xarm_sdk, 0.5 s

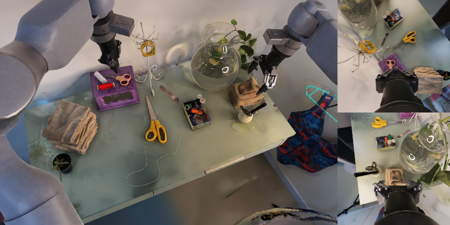R 627 -233 80, -1 27 -96, 99 13 2, 96. L 612 250 180, 9 -3 -100, -95 31 -9, 0. Camera 38 94 846, 52 -2 -85, -3 -100 0
right.set_servo_cartesian([626.8, -232.8, 80.4, 178.6, -15.5, 97.9])
right.set_gripper_position(800)
left.set_servo_cartesian([612.4, 249.9, 179.6, -174.7, 0.1, -108.1])
left.set_gripper_position(0)

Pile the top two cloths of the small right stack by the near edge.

right.set_servo_cartesian([624.2, -226.4, 52.5, 179.0, -14.8, 98.0])
right.set_gripper_position(744)
left.set_servo_cartesian([612.3, 249.8, 179.6, -174.7, 0.1, -108.1])
